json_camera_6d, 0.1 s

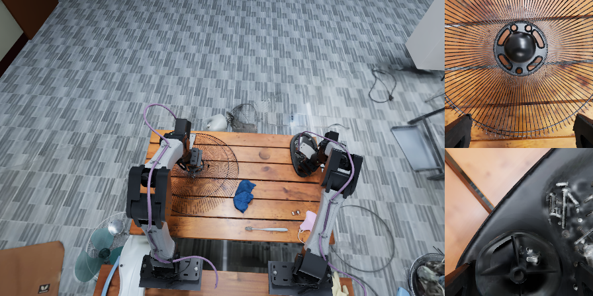R 397 78 1223, -26 28 92, 67 -63 38, 77. L -140 51 1032, 3 28 96, 99 9 -6, 74. Camera 1112, -1 -52 -85
{"right": {"position": [0.397, 0.078, 1.223], "rotation": [-0.692, -0.722, 0.026, 0.675, -0.633, 0.379], "gripper": 0.077}, "left": {"position": [-0.140, 0.051, 1.032], "rotation": [0.103, -0.956, 0.276, 0.994, 0.089, -0.062], "gripper": 0.074}}

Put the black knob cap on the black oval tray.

{"right": {"position": [0.391, 0.047, 1.171], "rotation": [-0.673, -0.739, 0.012, 0.685, -0.617, 0.388], "gripper": 0.079}, "left": {"position": [-0.140, 0.051, 1.032], "rotation": [0.103, -0.956, 0.276, 0.994, 0.089, -0.062], "gripper": 0.074}}
